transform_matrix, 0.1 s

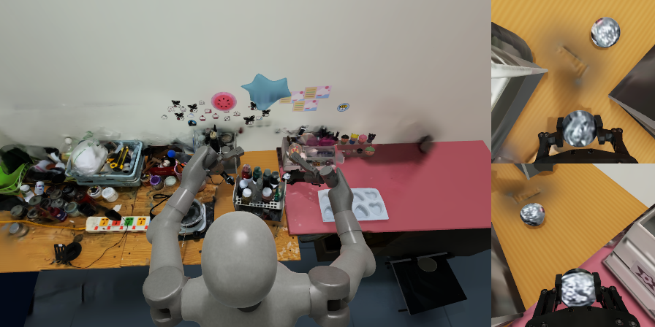R 586 -198 62, 42 61 -67, 82 -57 0, 37. L 568 94 73, 15 -29 -95, -79 -61 7, 39. Camera -87 -15 1191, 56 2 -83, 0 -100 -3
right matrix: 0.377 0.823 0.424 0.586 0.550 -0.568 0.612 -0.198 0.745 0.002 -0.667 0.062; gripper: 0.037
left matrix: 0.601 -0.786 0.145 0.568 -0.734 -0.614 -0.288 0.094 0.316 0.066 -0.946 0.073; gripper: 0.039

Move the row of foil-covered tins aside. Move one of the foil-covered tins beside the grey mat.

right matrix: 0.434 0.758 0.487 0.570 0.508 -0.652 0.563 -0.219 0.744 0.002 -0.668 0.059; gripper: 0.031
left matrix: 0.588 -0.801 0.112 0.540 -0.749 -0.591 -0.298 0.106 0.305 0.092 -0.948 0.053; gripper: 0.028
